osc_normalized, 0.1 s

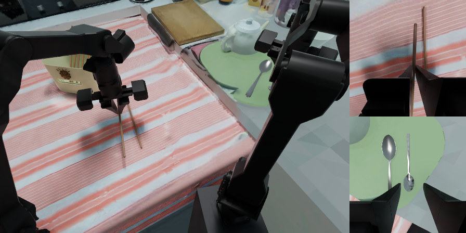R 308 -464 166, 21 -20 -96, -68 -73 0, 39. L 322 27 61, 4 0 -100, 6 -100 0, 3. Camera -128 -66 565, 62 -11 -78, -18 -98 0

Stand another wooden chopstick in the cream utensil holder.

[0.000, 0.000, 0.000, 0.000, 0.000, 0.000, 0.07, 0.103, 0.052, 0.132, -0.017, -0.113, -0.049, 1.00]
